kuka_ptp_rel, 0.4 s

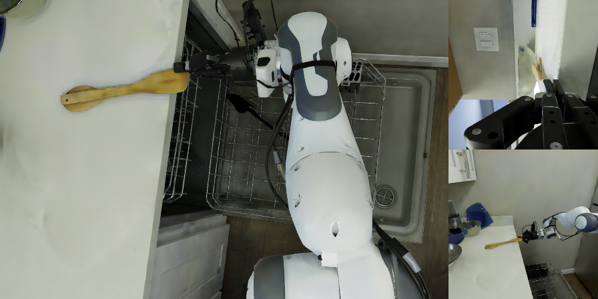R joints -2 62 11 -72 86 96 137, 703 326 8, -3 100 5, 0 5 -100, 5. Camera 455 0 856, 8 25 -96, 3 -97 -25

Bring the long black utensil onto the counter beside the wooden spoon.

PTP_REL {A1 0.01, A2 -0.31, A3 -0.08, A4 -0.49, A5 0.08, A6 0.17, A7 0.11}
GRIP(31.1)
